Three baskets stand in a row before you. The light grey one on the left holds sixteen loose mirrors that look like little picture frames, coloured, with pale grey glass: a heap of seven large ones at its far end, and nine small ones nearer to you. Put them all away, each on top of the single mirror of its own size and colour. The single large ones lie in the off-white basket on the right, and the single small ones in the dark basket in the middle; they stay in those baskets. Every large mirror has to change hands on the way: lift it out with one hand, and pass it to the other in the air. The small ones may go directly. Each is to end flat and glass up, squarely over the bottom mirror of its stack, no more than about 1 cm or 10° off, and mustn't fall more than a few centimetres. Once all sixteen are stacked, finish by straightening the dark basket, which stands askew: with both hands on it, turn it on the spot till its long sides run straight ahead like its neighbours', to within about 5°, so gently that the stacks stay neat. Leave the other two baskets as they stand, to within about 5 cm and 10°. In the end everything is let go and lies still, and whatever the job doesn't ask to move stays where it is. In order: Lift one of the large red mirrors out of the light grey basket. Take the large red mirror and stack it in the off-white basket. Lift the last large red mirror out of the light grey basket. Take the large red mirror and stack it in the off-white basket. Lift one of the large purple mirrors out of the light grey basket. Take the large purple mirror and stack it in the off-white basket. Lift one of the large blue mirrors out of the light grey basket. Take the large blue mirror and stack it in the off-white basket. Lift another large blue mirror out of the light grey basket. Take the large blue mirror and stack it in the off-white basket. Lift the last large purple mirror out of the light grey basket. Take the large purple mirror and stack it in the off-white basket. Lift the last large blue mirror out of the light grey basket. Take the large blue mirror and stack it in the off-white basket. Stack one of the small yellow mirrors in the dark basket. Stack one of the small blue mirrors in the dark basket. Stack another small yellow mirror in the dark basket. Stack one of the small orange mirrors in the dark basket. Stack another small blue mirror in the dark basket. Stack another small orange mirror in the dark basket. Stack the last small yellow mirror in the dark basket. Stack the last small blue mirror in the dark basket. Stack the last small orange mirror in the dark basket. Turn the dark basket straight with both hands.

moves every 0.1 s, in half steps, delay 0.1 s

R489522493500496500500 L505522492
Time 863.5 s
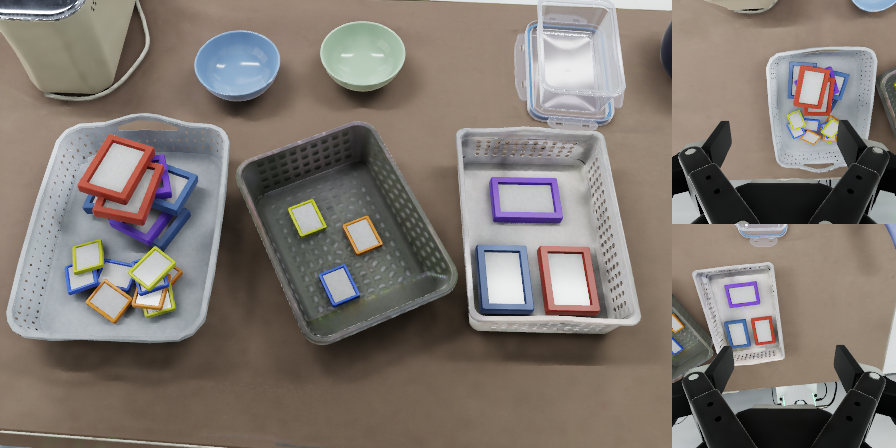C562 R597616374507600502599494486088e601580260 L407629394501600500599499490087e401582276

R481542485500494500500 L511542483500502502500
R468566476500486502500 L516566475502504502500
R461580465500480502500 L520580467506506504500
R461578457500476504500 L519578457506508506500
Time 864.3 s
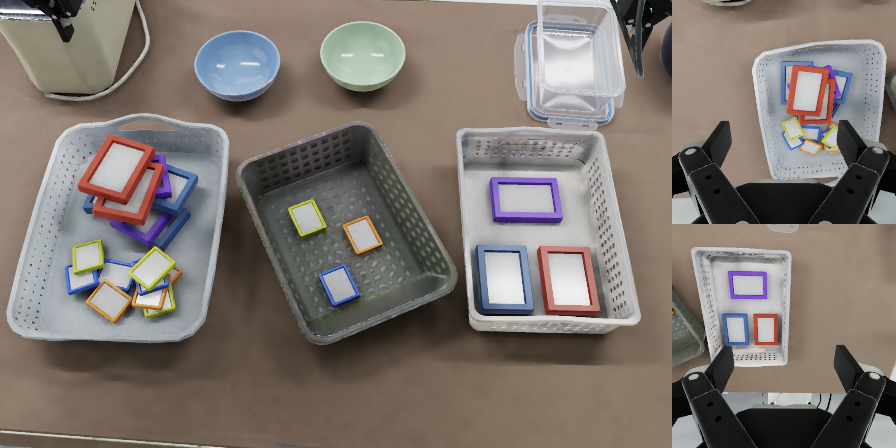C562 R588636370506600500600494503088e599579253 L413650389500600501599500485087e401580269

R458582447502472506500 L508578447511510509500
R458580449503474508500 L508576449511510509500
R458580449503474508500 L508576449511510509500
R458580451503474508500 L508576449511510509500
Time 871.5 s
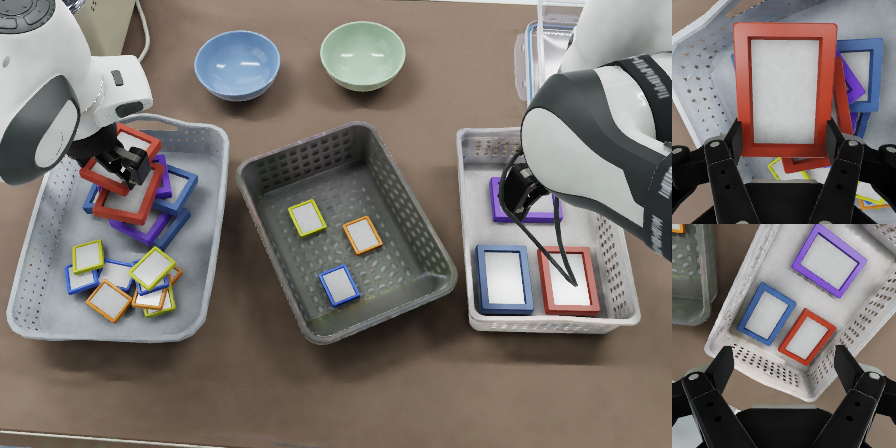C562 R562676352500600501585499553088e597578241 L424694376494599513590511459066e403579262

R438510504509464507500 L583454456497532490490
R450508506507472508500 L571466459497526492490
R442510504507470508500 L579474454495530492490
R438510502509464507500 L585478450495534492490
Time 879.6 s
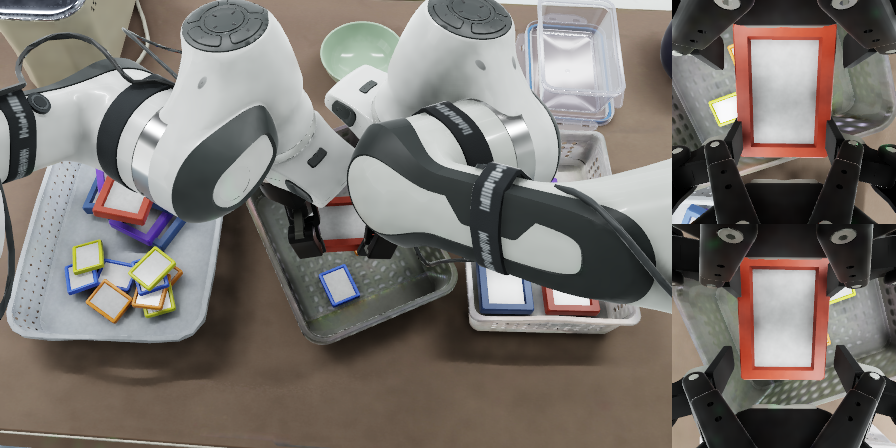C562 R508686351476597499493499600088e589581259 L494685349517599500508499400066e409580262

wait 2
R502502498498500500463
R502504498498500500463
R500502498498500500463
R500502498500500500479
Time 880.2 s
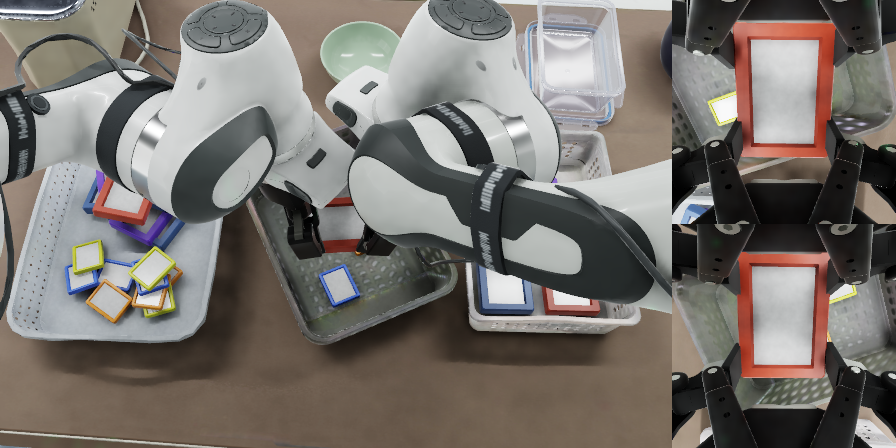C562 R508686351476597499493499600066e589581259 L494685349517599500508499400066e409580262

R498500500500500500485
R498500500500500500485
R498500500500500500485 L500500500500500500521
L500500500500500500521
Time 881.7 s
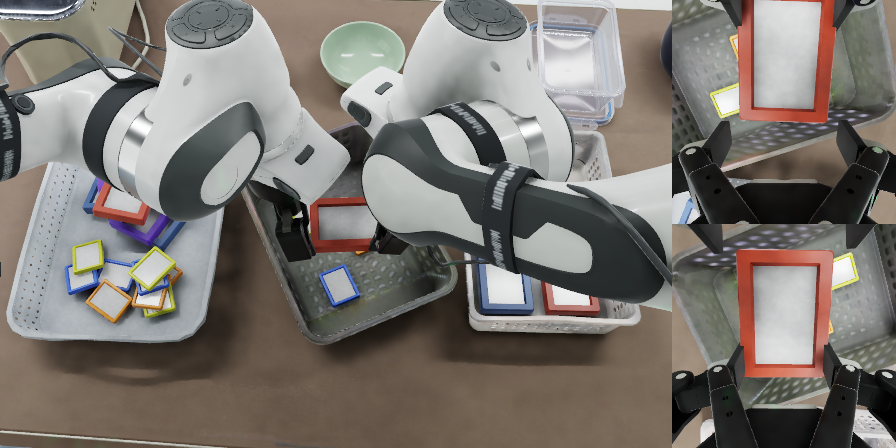C562 R516687352478597500499499600066e590581256 L488684350517599502510500401087e407580260

R579496480506548504490 L422496510502460504500
R576496474508550503490 L427504511502456504500
R576496474508552503490 L429508515504454506500
R577496476508552503490 L429510521506454506500
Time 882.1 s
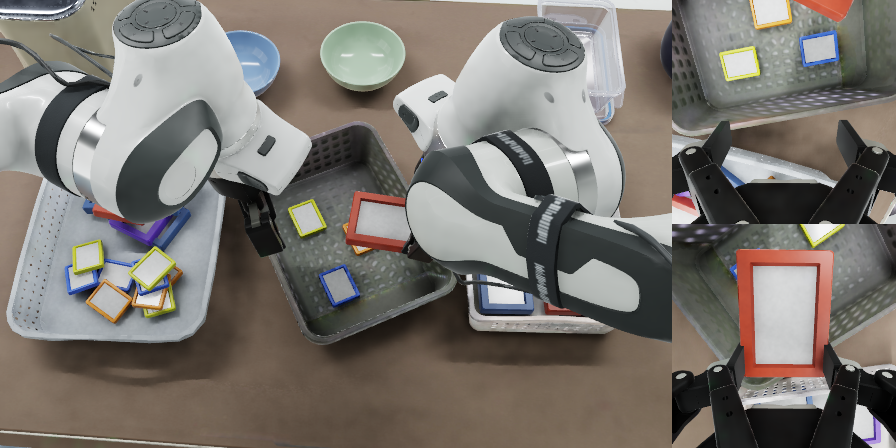C562 R527688349480598508523497597066e594579247 L478684351516599503529499404087e404579254

R579496478508552501490 L430510525509452507500
R579496480508552501490 L426510529509454509500
R579496482510552499490 L426510529509454509500
R579498484510552497490 L426508531509454509500
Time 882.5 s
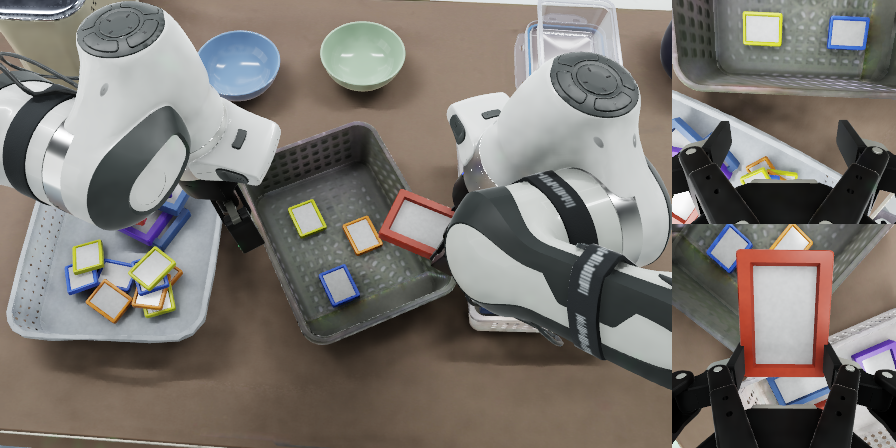C562 R539688346483597516549495587066e596578238 L468685353513599507549499413087e402579251

R579498482510552497490 L426508531509454511500
R579496482510550497490 L426508531509454511500
R579494484510550497490 L426508529509454511500
R579494484510550495490 L428508529509454511500
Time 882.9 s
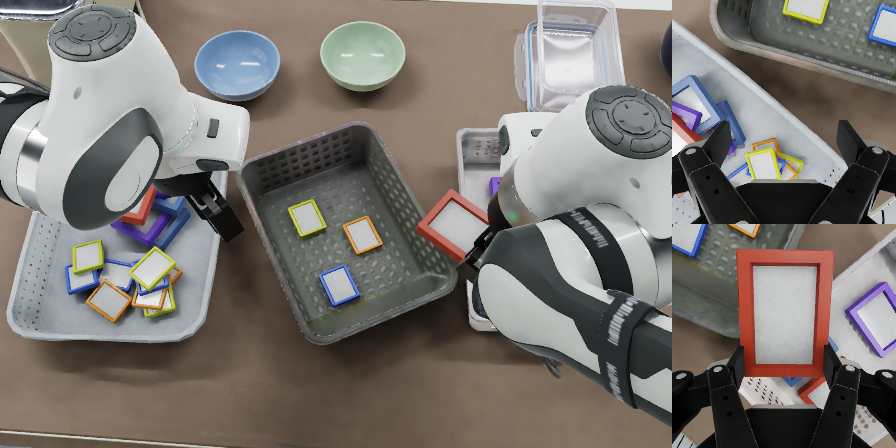C562 R550689343490597521570492571066e597579229 L458687356509599509567501426087e402579250

R579494484510552495490 L428508529509454511500
R577498486510552495490 L428506529509456511500
R577500486510550495490 L428506529509456511500
R575506487508550493490 L428506529509456511500
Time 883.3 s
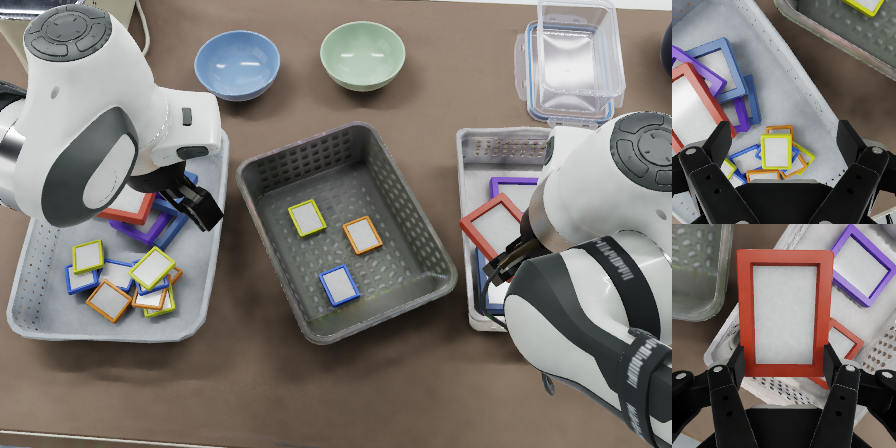C562 R561690341499597525586488549066e595580222 L448689359504599510581503442087e402579249

R573512489508550493490 L430508529509454511500
R567522489508550493490 L430510529507454512500
R564528491508550493490 L432512531507456512500
R554536494508548493490 L434514531507458512500
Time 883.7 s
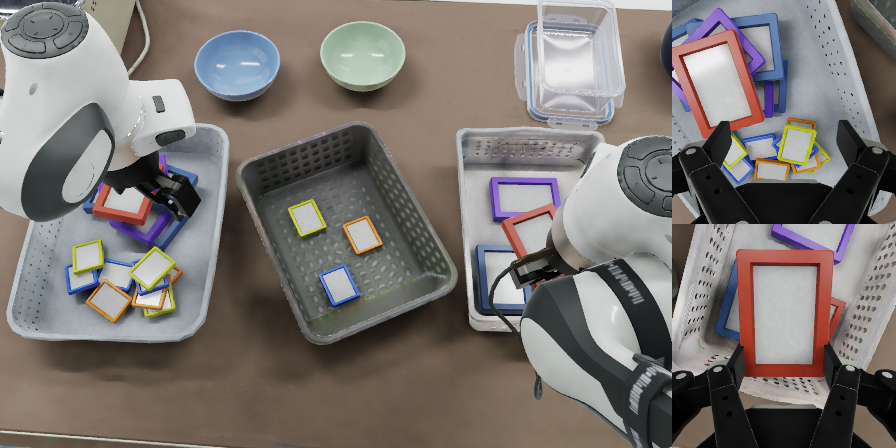C562 R572695338510596524596484524066e592581219 L438690361499599510592505462087e403579249

R544538499508544495490 L440518530505460512500
R530530502506534498490 L454518527505468512500
R519528507506522498490 L466522527505478510500
R509526511504514500490 L476526526505486510500
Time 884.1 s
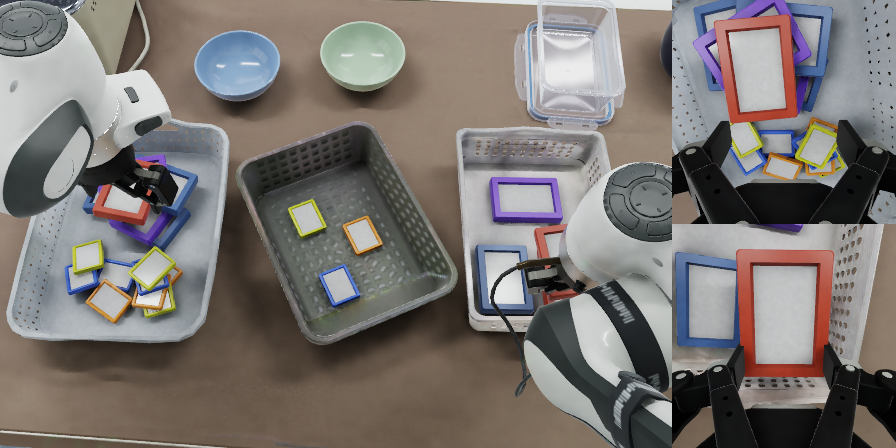C562 R579700336518596523598481504066e588581219 L430692362495599510597507477087e403579250

R503526514504508502490 L482528527505490508500
R497526514 L484528529505492508500
R495526514500504504490 L486528529505494508500
R495526514 L486526529505494508500
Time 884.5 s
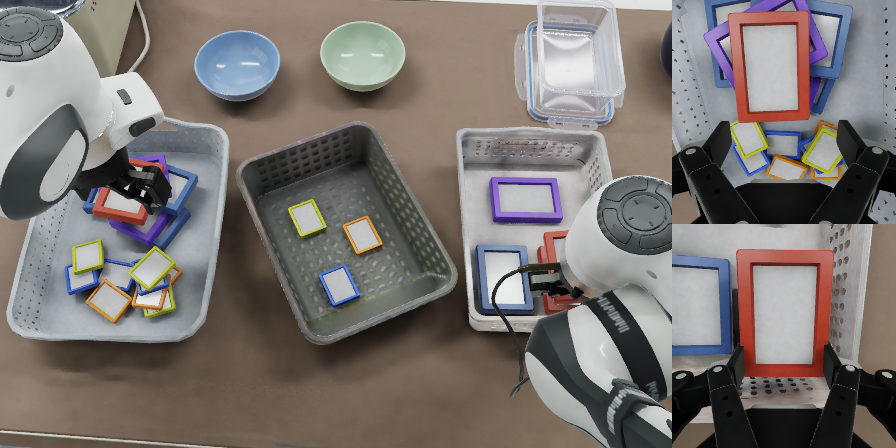C562 R580703335520595524598480499066e586581221 L428694363494599510598507480087e403579251

R493524515500504504490 L488526529505496508500
R493524515 L488524529505496508500
R491518515 L490520527505496508500
R491512515 L494516527505496508500
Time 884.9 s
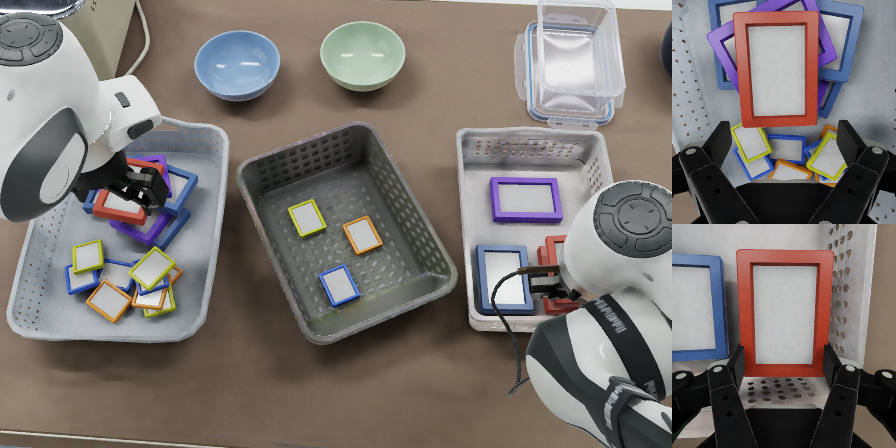C562 R581706335521595523598480497066e586581223 L426696363494599510598508481087e404579252

R489508515 L496514524505496508500
R489504515 L496512524504496506500
R489504515 L496512524504498506500
R489504515 L498512524504498506500
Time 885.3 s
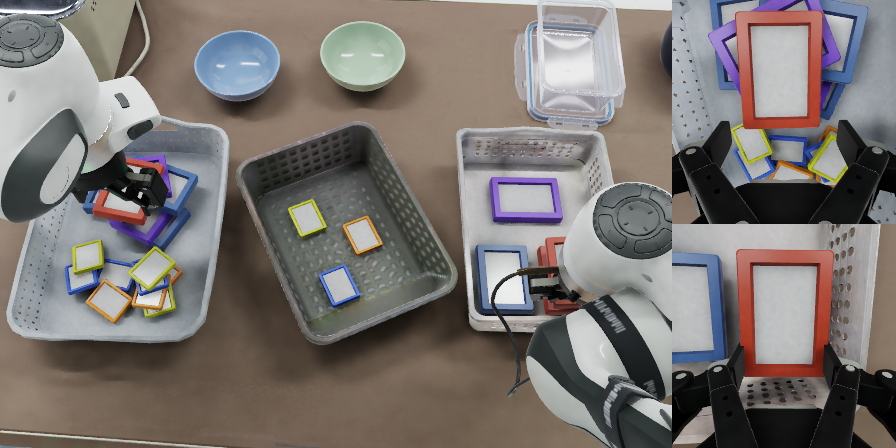C562 R581707336520595523598480497066e586581225 L426696364493599511598508482087e404579253

R489504513 L497510520502498506500
R493504509 L501508516
R494500506 L503502512
R494498506 L501496510
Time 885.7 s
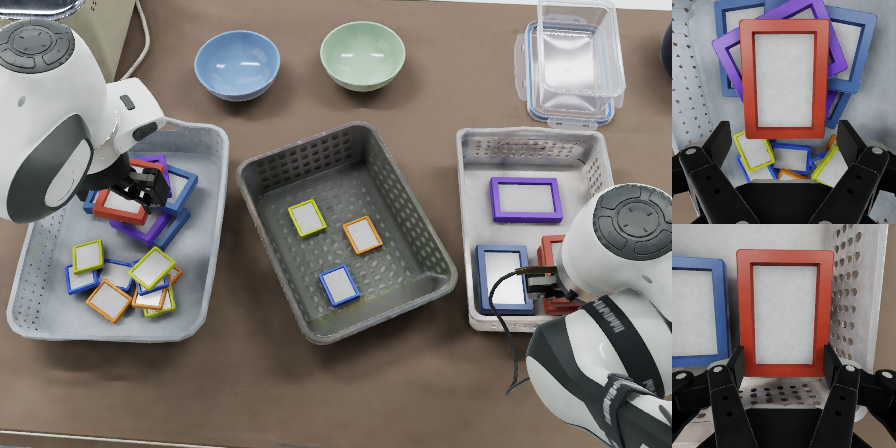C562 R580708336519595524598481498066e586580226 L426698366491599511598511483087e404579255

R496494506 L500494506
R498494504 L498494500
L498496496
L498498494
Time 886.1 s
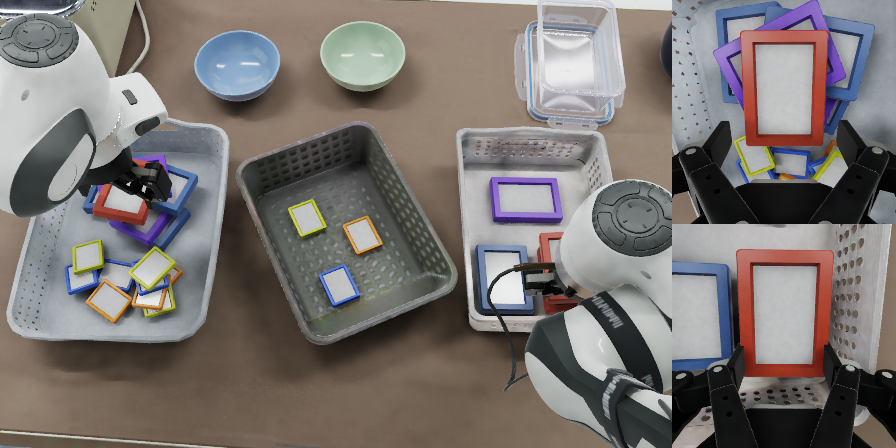C562 R580707338518595524598482498066e586580227 L426698367491599512598511483087e404579256

L498498494
L498498494
L498498494
L498498494
L498498494
L498498496
L500498496
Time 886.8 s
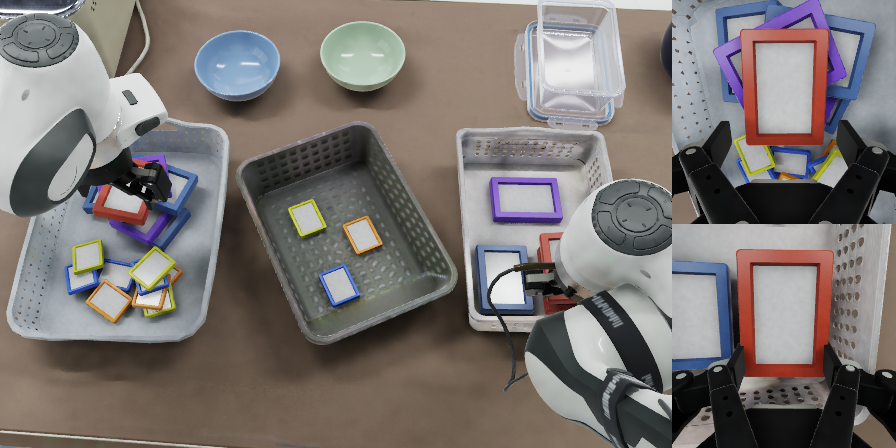C562 R580707337519595523598481498066e586580227 L426698367491599511598511483087e404579256

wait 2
R502508500 L500506498
R504514500 L498512500
R504520498 L498518500
R504526498 L498522500
R502530498500500500490 L498528502
